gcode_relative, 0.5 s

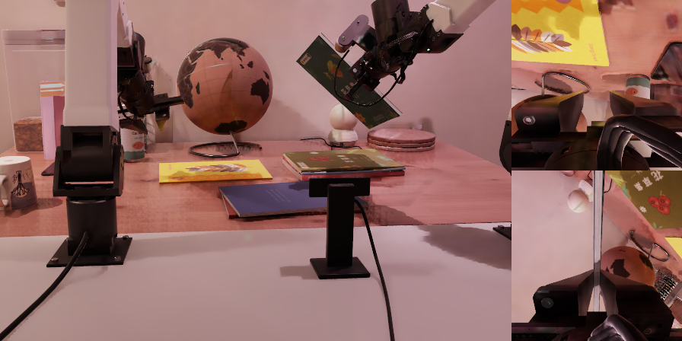R 413 -156 214, 94 11 -33, -31 69 -66, 6. L 489 268 102, 70 -19 -69, 10 98 -17, 30. Camera -699 153 296, 97 -8 -24, -9 -100 0

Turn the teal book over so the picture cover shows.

T1 G91 G1 X-0.1 Y0.6 Z0.3 A52.7 B13.1 C-12.3 S0.0
T2 G91 G1 X0.0 Y0.0 Z0.0 A0.0 B0.0 C0.0 S28.9
